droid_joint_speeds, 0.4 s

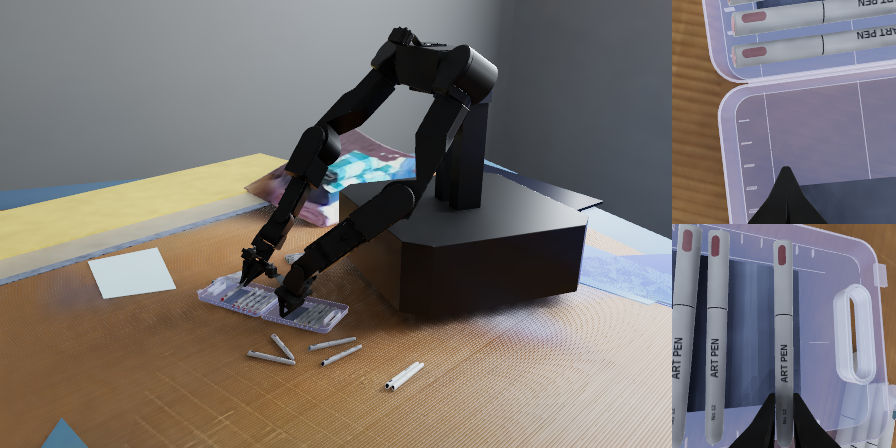R joints -46 2 114 -21 -67 -6 6, 547 -107 34, 60 14 -79, 65 -67 38, 11. L joints 33 -4 -32 26 -5 -30 -20, 483 96 15, 30 -31 -90, -79 -61 -6, 0. Camera 908 1682 881, -32 -88 -34, -94 35 0

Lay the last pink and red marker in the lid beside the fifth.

[0.04, -0.03, 0.00, -0.01, 0.00, -0.06, 0.00, 1.00, 0.00, 0.00, 0.00, 0.00, 0.00, 0.00, 0.00, 1.00]
